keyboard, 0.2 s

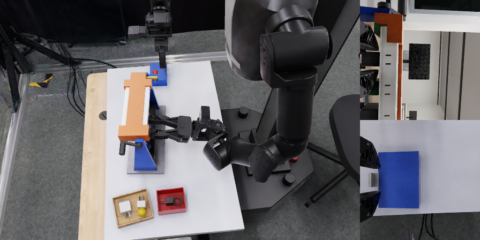R -79 1105 990, 0 100 0, -4 0 100, 34. L -127 974 593, -98 -19 0, 1 -1 100, 28. Camera 1192, 0 85 53, 100 0 0

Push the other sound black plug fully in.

L> d21 f1 x1
